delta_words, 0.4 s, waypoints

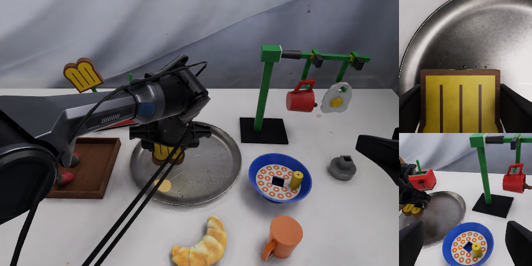R 246 254 253, -48 33 82, 88 24 42, 75. L -79 432 424, -24 90 37, 97 18 19, 66. Camera 497, -1 68 73, 100 1 0

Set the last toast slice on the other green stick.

R right 0 tipaway 0 open 1 L left 22 up 54 away 54 tipaway 2 cw 37 tipleft 23 close 41
